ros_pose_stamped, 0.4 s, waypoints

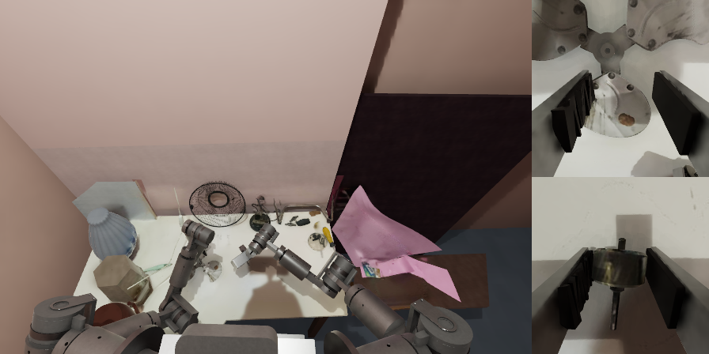R 465 62 26, 26 22 -94, 64 -77 0, 35. L 439 264 75, 0 0 -100, 91 -41 0, 40. Camera -86 -64 1299, 65 2 -76, 3 -100 -1
right_pose: {position: {x: 0.4647, y: 0.0622, z: 0.0257}, orientation: {x: -0.926, y: -0.336, z: -0.164, w: 0.060}}
right_gripper: {position: 0.0354}
left_pose: {position: {x: 0.4386, y: 0.2637, z: 0.0754}, orientation: {x: -0.840, y: -0.543, z: -0.002, w: 0.001}}
left_gripper: {position: 0.0403}

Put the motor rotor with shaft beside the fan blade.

right_pose: {position: {x: 0.4646, y: 0.0623, z: 0.0255}, orientation: {x: -0.926, y: -0.336, z: -0.164, w: 0.061}}
right_gripper: {position: 0.0542}
left_pose: {position: {x: 0.4387, y: 0.2637, z: 0.0753}, orientation: {x: -0.839, y: -0.544, z: -0.002, w: 0.001}}
left_gripper: {position: 0.0402}
